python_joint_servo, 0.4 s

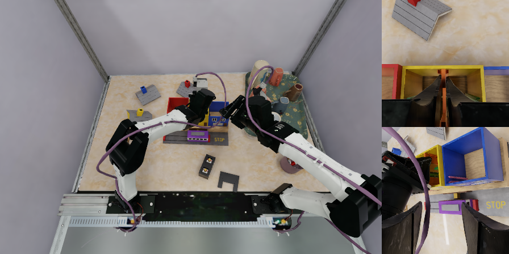R joints 32 67 53 -15 9 56, 322 -103 215, 80 33 -50, -13 -71 -69, 51. L joints -45 111 81 -7 -35 -22, 435 9 136, 88 -5 -48, -6 -100 0, 5. Camera -110 21 863, 50 3 -87, 0 -100 -3
right.servo_j([0.564, 1.176, 0.918, -0.269, 0.164, 0.978])
right.gripper.move(0.051)
left.servo_j([-0.778, 1.931, 1.414, -0.116, -0.616, -0.391])
left.gripper.move(0.005)

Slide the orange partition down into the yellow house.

right.gripper.move(0.052)
left.servo_j([-0.774, 1.945, 1.389, -0.094, -0.607, -0.398])
left.gripper.move(0.000)
